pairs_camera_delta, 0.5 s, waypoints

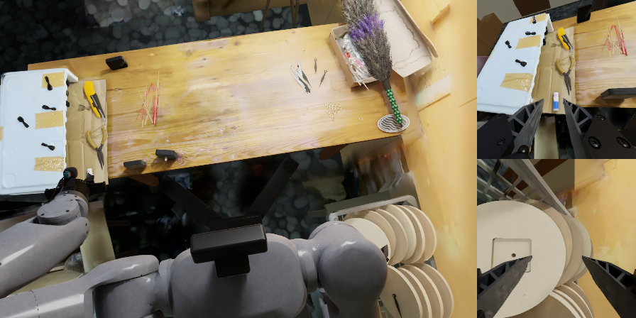R 467 304 1075, 71 -43 56, 48 -29 -83, 81. L -444 53 894, -29 -37 88, 96 -12 27, 31. Camera 1287, 0 -19 -98

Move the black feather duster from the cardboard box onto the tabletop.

R: position x=-12 y=+4 z=-22 rotation rx=+0.1 ry=+0.1 rz=+0.0 grip=+1 | L: position x=+0 y=+0 z=+0 rotation rx=+0.1 ry=+0.0 rz=+0.0 grip=+1
